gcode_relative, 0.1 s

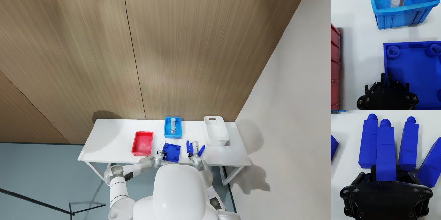R 566 -177 37, 71 -1 -70, 2 -100 3, 31. L 579 96 23, 70 -11 -71, -16 -99 0, 6. Camera -64 29 1269, 69 4 -72, 5 -100 -1

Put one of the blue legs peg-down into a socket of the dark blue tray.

T1 G91 G1 X0.2 Y3.3 Z10.8 A-4.4 B-1.1 C6.5 S0.0
T2 G91 G1 X0.0 Y0.0 Z0.0 A0.0 B0.0 C0.0 S0.0
